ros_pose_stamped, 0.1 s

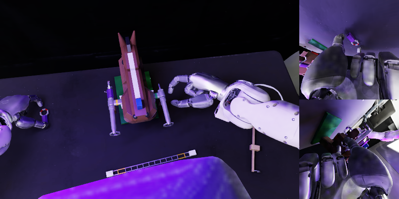R 487 -101 122, -4 82 -58, -100 -5 0, 25, tips -48 -75 194, -45 -110 198, -27 -77 97, -7 -80 92, 12 -87 82. L 520 338 25, 3 -25 -97, 95 31 -5, 67, tips -55 55 191, -55 137 198, -27 81 96, -7 82 90, 12 88 79. Camera 173 13 798, 42 -6 -91, -13 -99 0
right_pose: {position: {x: 0.4866, y: -0.1008, z: 0.1219}, orientation: {x: -0.641, y: 0.614, z: 0.334, w: 0.317}}
right_gripper: {position: 0.0250}
right_thumb: {thumb_x: -0.0478, thumb_y: -0.0747, thumb_z: 0.1943}
right_index: {index_x: -0.0448, index_y: -0.1103, index_z: 0.1985}
right_middle: {middle_x: -0.0274, middle_y: -0.0771, middle_z: 0.0971}
right_ring: {ring_x: -0.0073, ring_y: -0.0797, ring_z: 0.0922}
right_little: {little_x: 0.0119, little_y: -0.0867, little_z: 0.0818}
left_pose: {position: {x: 0.5203, y: 0.3377, z: 0.0247}, orientation: {x: 0.580, y: 0.805, z: -0.093, w: 0.088}}
left_gripper: {position: 0.0671}
left_thumb: {thumb_x: -0.0546, thumb_y: 0.0548, thumb_z: 0.1909}
left_index: {index_x: -0.0547, index_y: 0.1372, index_z: 0.1978}
left_middle: {middle_x: -0.0267, middle_y: 0.0808, middle_z: 0.0962}
left_ring: {ring_x: -0.0071, ring_y: 0.0820, ring_z: 0.0895}
left_little: {little_x: 0.0121, little_y: 0.0882, little_z: 0.0790}

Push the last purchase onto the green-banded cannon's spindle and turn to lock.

right_pose: {position: {x: 0.4865, y: -0.1008, z: 0.1219}, orientation: {x: -0.641, y: 0.614, z: 0.334, w: 0.318}}
right_gripper: {position: 0.0268}
right_thumb: {thumb_x: -0.0475, thumb_y: -0.0755, thumb_z: 0.1940}
right_index: {index_x: -0.0445, index_y: -0.1094, index_z: 0.1982}
left_pose: {position: {x: 0.5204, y: 0.3367, z: 0.0209}, orientation: {x: 0.580, y: 0.804, z: -0.093, w: 0.088}}
left_gripper: {position: 0.0693}
left_thumb: {thumb_x: -0.0545, thumb_y: 0.0552, thumb_z: 0.1909}
left_index: {index_x: -0.0545, index_y: 0.1367, index_z: 0.1978}
left_middle: {middle_x: -0.0266, middle_y: 0.0808, middle_z: 0.0963}
